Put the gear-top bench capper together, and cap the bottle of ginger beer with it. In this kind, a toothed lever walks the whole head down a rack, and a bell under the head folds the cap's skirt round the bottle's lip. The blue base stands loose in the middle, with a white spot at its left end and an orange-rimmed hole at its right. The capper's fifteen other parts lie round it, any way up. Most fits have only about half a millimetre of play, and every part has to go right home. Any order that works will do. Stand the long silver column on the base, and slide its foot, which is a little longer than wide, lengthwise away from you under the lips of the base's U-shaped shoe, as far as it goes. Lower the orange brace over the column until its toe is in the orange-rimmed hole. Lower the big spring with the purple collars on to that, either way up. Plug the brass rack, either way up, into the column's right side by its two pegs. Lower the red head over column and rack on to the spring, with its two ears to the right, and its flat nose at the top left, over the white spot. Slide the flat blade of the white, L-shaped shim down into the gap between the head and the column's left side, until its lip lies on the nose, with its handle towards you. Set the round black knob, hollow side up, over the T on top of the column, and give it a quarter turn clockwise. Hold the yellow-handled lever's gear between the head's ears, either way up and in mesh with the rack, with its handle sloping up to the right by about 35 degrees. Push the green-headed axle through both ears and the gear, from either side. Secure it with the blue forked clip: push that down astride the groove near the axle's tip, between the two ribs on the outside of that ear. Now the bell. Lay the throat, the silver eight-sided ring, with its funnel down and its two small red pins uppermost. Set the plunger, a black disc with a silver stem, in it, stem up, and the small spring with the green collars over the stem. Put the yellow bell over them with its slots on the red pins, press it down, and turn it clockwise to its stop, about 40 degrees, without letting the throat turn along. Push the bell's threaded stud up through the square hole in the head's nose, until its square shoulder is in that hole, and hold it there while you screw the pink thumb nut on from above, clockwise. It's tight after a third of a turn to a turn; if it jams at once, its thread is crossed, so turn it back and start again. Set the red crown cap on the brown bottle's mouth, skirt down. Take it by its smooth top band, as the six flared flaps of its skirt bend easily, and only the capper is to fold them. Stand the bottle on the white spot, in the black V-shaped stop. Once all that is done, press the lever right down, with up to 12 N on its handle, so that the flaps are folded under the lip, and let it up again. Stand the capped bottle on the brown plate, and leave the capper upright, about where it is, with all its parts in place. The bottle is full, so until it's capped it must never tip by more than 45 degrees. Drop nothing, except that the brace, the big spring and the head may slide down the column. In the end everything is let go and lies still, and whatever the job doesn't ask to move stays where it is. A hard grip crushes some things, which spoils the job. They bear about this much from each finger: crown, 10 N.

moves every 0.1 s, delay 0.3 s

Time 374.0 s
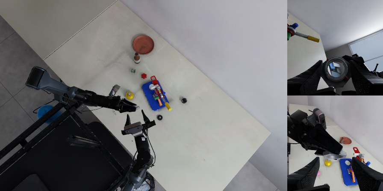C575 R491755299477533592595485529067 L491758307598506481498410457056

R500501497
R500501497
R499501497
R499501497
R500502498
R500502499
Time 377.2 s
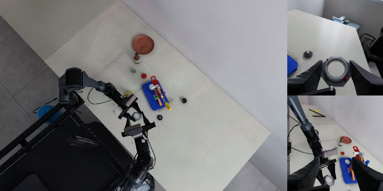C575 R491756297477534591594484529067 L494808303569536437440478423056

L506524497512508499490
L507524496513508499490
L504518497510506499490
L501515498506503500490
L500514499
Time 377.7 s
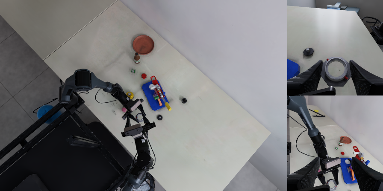C575 R491756297477534591594484529067 L498819303561546436430495429056

L500514499
L500513499
L501511499
L502509499
L502508499
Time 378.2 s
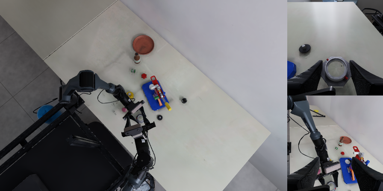C575 R491756297477534591594484529067 L498825303558551436427499432056

L502505498
L502502498
L502500498
L502499498
L502499498
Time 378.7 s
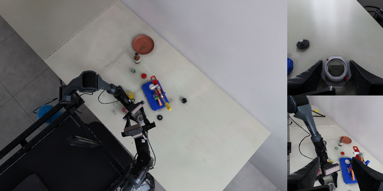C575 R491756297477534591594484529067 L498829303558552437427500432056

L501499498
L501499498
hold
hold
hold
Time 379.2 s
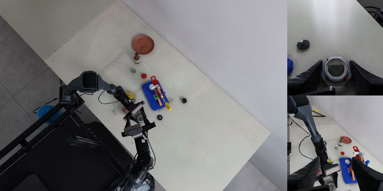C575 R491756297477534591594484529067 L499829303559551437427500432056

hold
L499503500
L499505500
L499507500
L499507500
L499505500500500500514
L500502500500500500510
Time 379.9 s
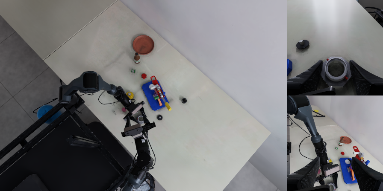C575 R491756297477534591594484529067 L499830302559551437427500431056

L499502500500500500507
L499502500
L499502500
L499502501
L494498506
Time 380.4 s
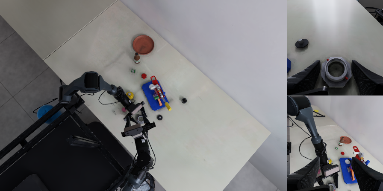C575 R491756297477534591594484529067 L499831302559550437427500431065

L490495510
L487493511
L490493509
L491493508
L491493507
L491494508
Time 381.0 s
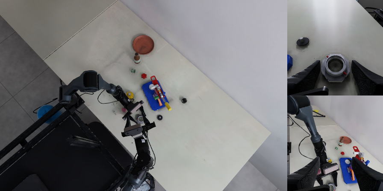C575 R491756297477534591594484529067 L497830304559550437427499431065

L491494508
L491494507
L491494507
L492495506
L494496504
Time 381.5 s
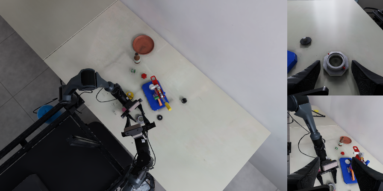C575 R491756297477534591594484529067 L495828306559550437427500431065

L496497503
L496498502
L496498502
L496498502
L497499502
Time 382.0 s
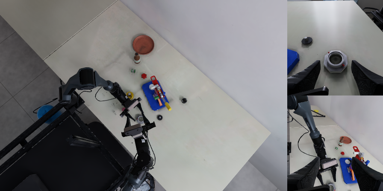C575 R491756297477534591594484529067 L494827308559550437427501432065

L498500501
hold
hold
hold
R503506497497497495500 L497491513503495500500
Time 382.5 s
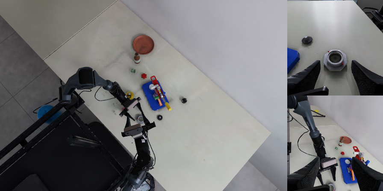C575 R491756297477534591594484529067 L493826308559550437427500432065

R506511494493493491500 L494484525507490499500
R506512493492492490500 L494484528508488500500
R506512493492491488493 L499486534509486499500
R508514495491490487493 L504486539510484499500
R509513497492491488500 L506488536510486498500
R510513497491491488500 L506487538510485499500
R510515497491491488500 L505486540510485499500
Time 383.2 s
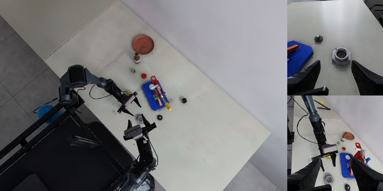C575 R492760294474544586589477539063 L491819316567553448436506424065

R510514497492492489500 L505487538509485499500
R510515498492491489492 L503486540508485499500
R511515499491491488492 L502485541508484499500
R511515500491491488500 L501486539507485500500
R511516500491491488500 L499485540507484500500
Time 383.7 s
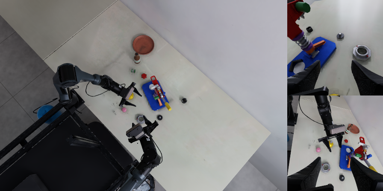C575 R495766292472558576580469552059 L493812331577556468451518415065

R510517501491490488500 L497484542507483501500
R509516501492491489500 L497484540507484501500
R510516502492491488492 L494483541506483501500
R511518503491490488492 L493481542505483501500
R512516504492491488500 L493481540505484500500
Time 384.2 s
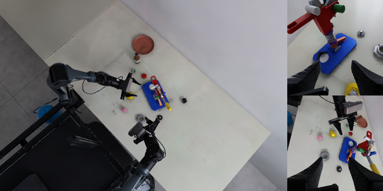C575 R500774291474572565568466565054 L493805346582556490470527409065

R513517506492491488500 L491480539504483501500
R514518507492491487500 L489478540504482501500
R514517508493491488500 L489479537503483501500
R515518509492491487493 L485480537502483501500
R516519510492491486493 L482480537501482502500
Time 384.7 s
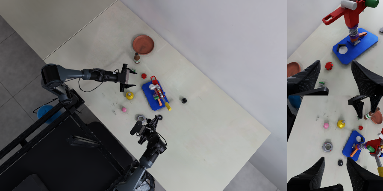C575 R502782291476583550554468578046 L489798360581557511490533406065

R515517510493492487500 L482481532501484502500
R515519511493491487500 L479481531499483503500
R516521513492490486500 L475481530497481503500
R515518512493492488500 L477484526497483503500
R516520513493492487500 L473486522495484504500
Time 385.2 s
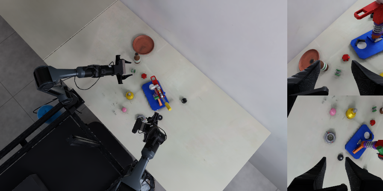C575 R507791292485592536537472588040 L481791374575558531509536407065

R516522515492491486500 L468486520494483505500
R514518515494492488500 L473488515495486504500
R516520516493492488500 L470490509492486504500
R517523519492490486500 L465490506490485505500
R514519517494492489500 L472492503491488504500
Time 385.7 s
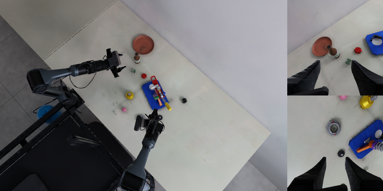C575 R512800295496598522520480596040 L470785383563564544530532410065

R515521518494492488500 L471494496489490505500
R516524520493490487500 L467494490486490505500
R515519518495492488500 L473495490488492504500
R515520519494492488500 L474496483487494504500
R514520521494492488500 L475497478486495504500
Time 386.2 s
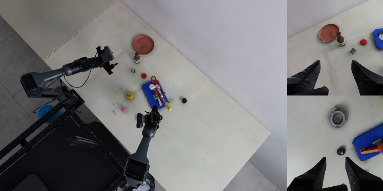C575 R517810299508599509506490599040 L457782385551572546544524414065

R514521521494492489500 L476497476486496504500
R509513516497494492500 L481497476487498503500
R505505511500496496500 L486496478489499502500
R502500508502498498500 L489496481491500501500
R501500508 L492496484493501501500
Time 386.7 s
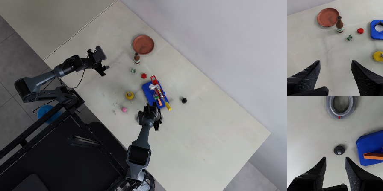C575 R522819303522597500494502600040 L445782378543582537552511415065

R501500508 L494496487494501501500
R501500507 L495496489495501501500
R500500506 L496496490495501501500
R500500504 L497495490496501501500
R500500502 L497495490496501500500
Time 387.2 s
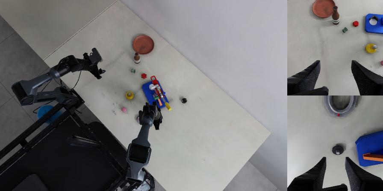C575 R523820305524597500492502600040 L440781372541586529553504415065

L497496491496501500500
L499496493497502500500
L501497495
L501497496
L501497497
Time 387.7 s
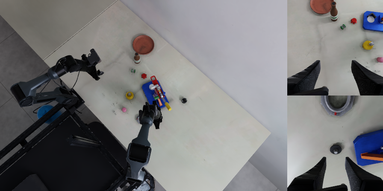C575 R524820306525597501492501600040 L438781369540588526553501415065

L502497497
L502497497
L501497498
L501498498
hold
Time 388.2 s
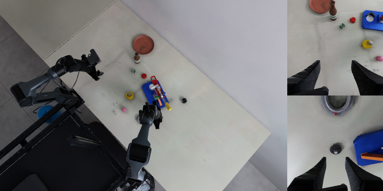C575 R524820306525597501492501600040 L438781368540588525552500415065

hold
hold
hold
R503508501500500500485
R505515501500500500485
R506519501500500500493
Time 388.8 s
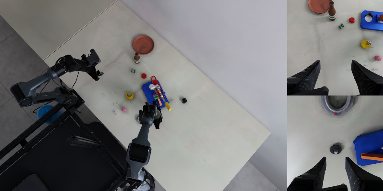C575 R524820306525597501492501600040 L438780368541588524552499414065

R506518499
R506515496
R505513495
R504512495
R503511494
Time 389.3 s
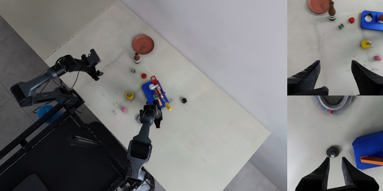C575 R525825308525597503491499600025 L438780368541588524552499414065

R503511494
R503511494498502500500
R503511494
R502508494
R502505494
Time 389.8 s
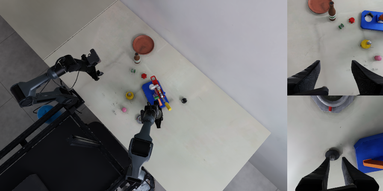C575 R526828308525597503491499600025 L438780368541588524552499414065

R501503494
R501503494
R501503494
R501503494
R501503495
R501502496
R500501498
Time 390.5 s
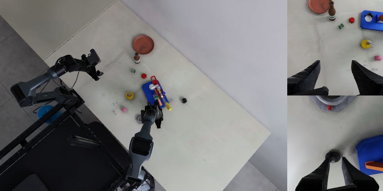C575 R526830308525597502492500600025 L438780368541588524552499414065

hold
hold
hold
R500500500500500500476
R500500500500500500476
R500500500500500500491
